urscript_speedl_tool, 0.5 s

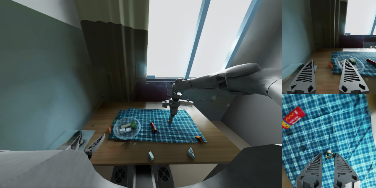R 284 572 562, 0 100 -1, 33 1 94, 51. L -274 421 294, -2 24 97, 100 0 3, 118. Base. Camera 586, 0 45 89, 100 -1 0

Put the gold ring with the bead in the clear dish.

speedl(in_tool([0.005, 0.002, 0.002, 0.00, 0.00, 0.00]), a=5) # right
rq_move(144) # right
speedl(in_tool([0.000, 0.000, 0.000, 0.00, 0.00, 0.00]), a=5) # left
rq_move(3) # left
set_base([0.000, 0.000, 0.000])
